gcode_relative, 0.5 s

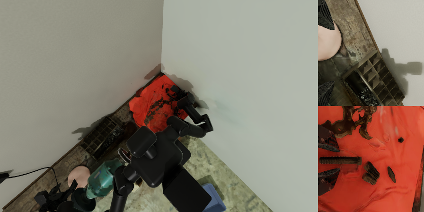R 238 -462 17, 45 7 -89, 15 -99 0, 35. L 266 558 237, 51 -27 -81, -47 -88 0, 95. Camera 31 -76 1218, 18 -18 -97, -69 -72 1

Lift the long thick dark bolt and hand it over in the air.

T1 G91 G1 X0.1 Y-0.2 Z-6.4 A0.0 B0.0 C0.0 S34.1
